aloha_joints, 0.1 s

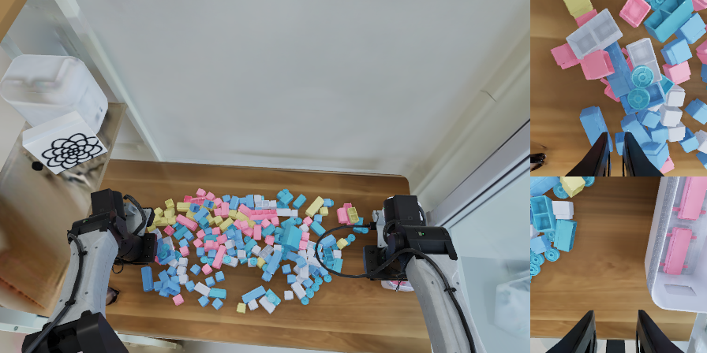R joints -1 82 67 -70 0 -1, 254 -233 146, 8 0 -100, 0 -100 0, 29. L joints 19 94 66 -57 5 17, 293 313 92, 11 -6 -99, 3 -100 6, 12. Camera 66 5 924, 47 2 -88, 2 -100 -2
[0.326, 1.648, 1.151, -0.992, 0.085, 0.293, 0.13, -0.010, 1.437, 1.164, -1.226, 0.000, -0.015, 0.30]

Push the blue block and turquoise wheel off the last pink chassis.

[0.321, 1.683, 1.154, -1.009, 0.018, 0.029, 0.13, -0.010, 1.437, 1.164, -1.226, 0.000, -0.015, 0.30]
